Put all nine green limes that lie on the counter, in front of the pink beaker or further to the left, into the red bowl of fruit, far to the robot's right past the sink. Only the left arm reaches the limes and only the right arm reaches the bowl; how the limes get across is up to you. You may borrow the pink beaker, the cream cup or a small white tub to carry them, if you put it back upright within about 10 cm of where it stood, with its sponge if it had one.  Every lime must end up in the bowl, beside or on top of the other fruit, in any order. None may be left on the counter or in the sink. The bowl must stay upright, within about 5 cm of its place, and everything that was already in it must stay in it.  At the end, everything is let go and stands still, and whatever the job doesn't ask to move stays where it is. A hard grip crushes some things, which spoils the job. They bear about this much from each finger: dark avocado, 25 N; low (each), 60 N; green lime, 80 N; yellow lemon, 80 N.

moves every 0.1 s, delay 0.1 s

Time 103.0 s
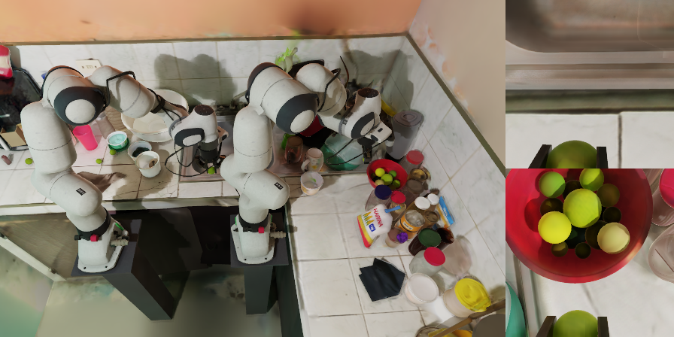C551 R620751460527596496487500401031e513626411 L451776466500600499600501503033e371635424

R532517510 L535514504
R531517509 L534512503
R528516508 L531511503
R522516508 L528511503
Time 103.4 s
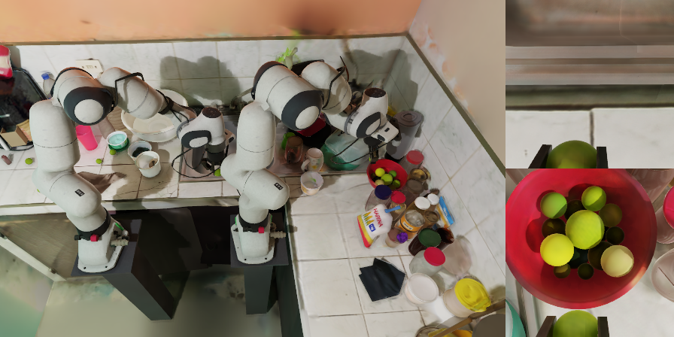C551 R626751461527596496486500401031e517628414 L458778465500600499600500503033e375637427

R517516508 L525511504
R512516509 L523510505
R510516509 L522510505
R510516508 L522510504
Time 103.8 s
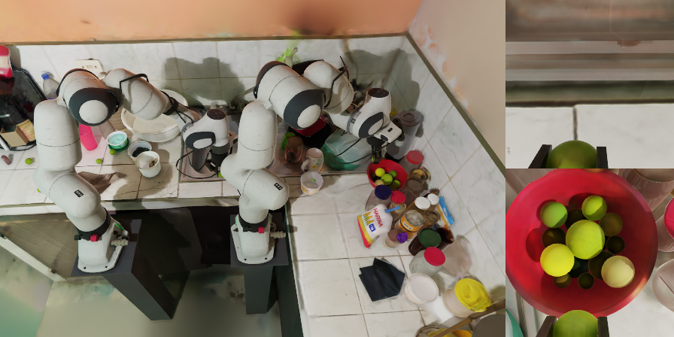C551 R627751461527596496486499401031e518628416 L461779464500600498600500503033e377639428

R510516508 L522510504
R509516507 L520509504
R506515505 L517509505
R503513503 L515508506
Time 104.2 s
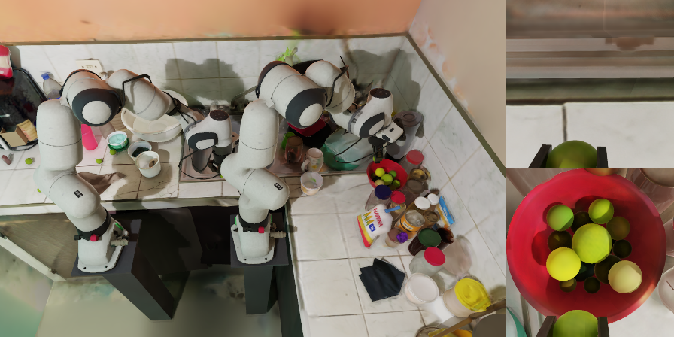C551 R630753462527596497487500401031e520629418 L463780464500600498600500503033e378640429

R500508502 L513507506
R498503501 L513507506
R497498501 L513507506
R496496500 L512507504
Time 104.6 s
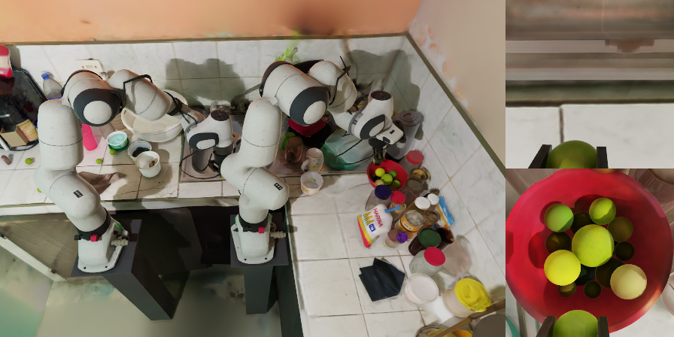C551 R631756463526596495488499401031e522631421 L464780465500600499600500504033e379641430

R496496500 L509506502
R496497500 L505504501
R496497500
R496497499 L499498501
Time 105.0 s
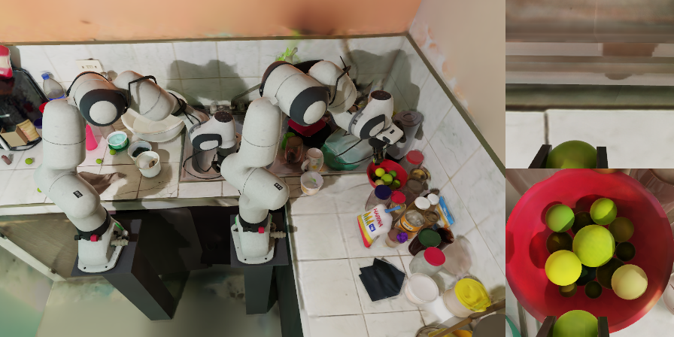C551 R631756463526596496488499401031e522631421 L467783465500600499600500505033e381643431

R496497499 L498496500
R496497499 L497496500
R496498499 L497497499
R496499498 L497497499
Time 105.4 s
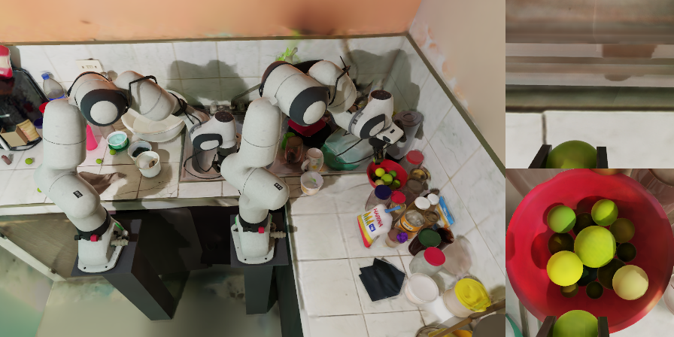C551 R631755463526596496488499401031e522631420 L467783465500600499600500505033e381643432

R495501498 L497497499
R496501498 L497497499
R497501498 L497497499
L497498499
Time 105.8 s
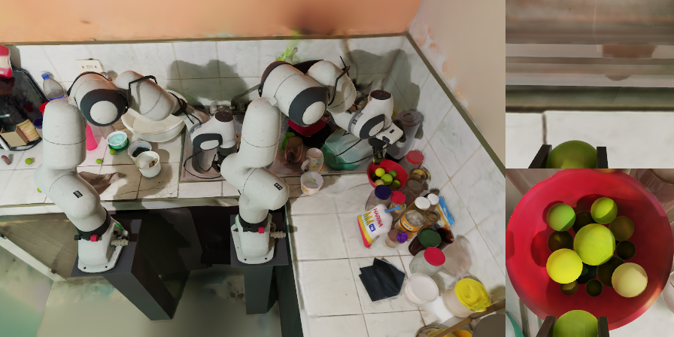C551 R630755463526597496488499401031e522630420 L467782466500600499600500505033e381643431

L497499499
L497500498
L498500499
hold
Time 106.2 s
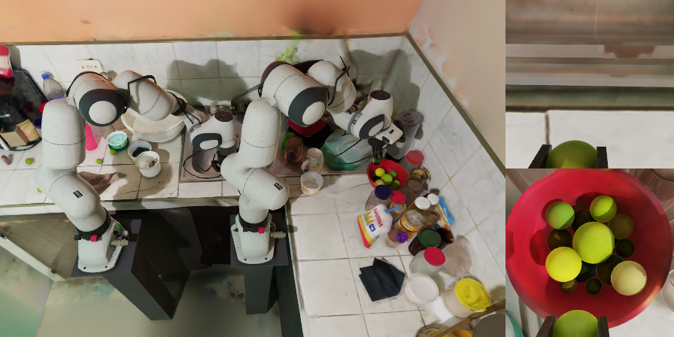C551 R630755463526597496488499401031e521630420 L467782465500600499600500505033e381643431

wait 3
R510503499500500499490 L501506500
R521506499500500498490 L501512500
R531508498500500497490 L501518500
R541511498499500495490 L503522501
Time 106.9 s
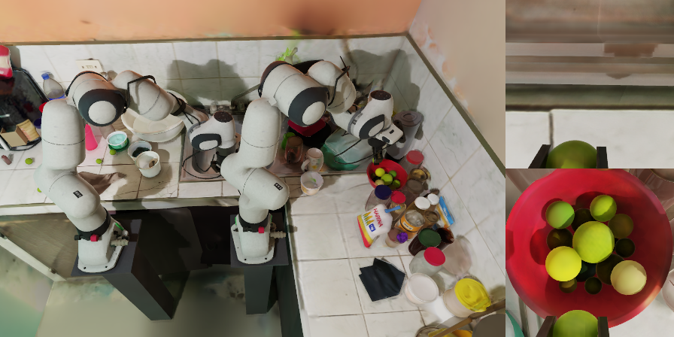C551 R630755462526597497488500401031e522631420 L465783465499600499600501505033e381643431

R548515498499501494490 L505526500
R551520499498501494490 L507528500
R552523500498500494490 L508528500
R553523500498500494490 L508526500
